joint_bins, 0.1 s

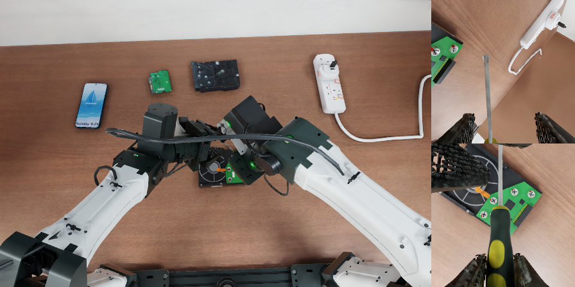R joints 38 88 76 -62 1 2, 263 -47 168, 22 15 -96, 59 -81 1, 19. L joints -22 88 47 -1 39 -90, 322 9 148, 31 -80 -51, 62 -24 75, 48. Camera 69 25 788, 36 0 -93, -4 -100 -1

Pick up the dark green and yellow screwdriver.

128 128 128 128 128 128 0 127 130 130 129 127 127 131
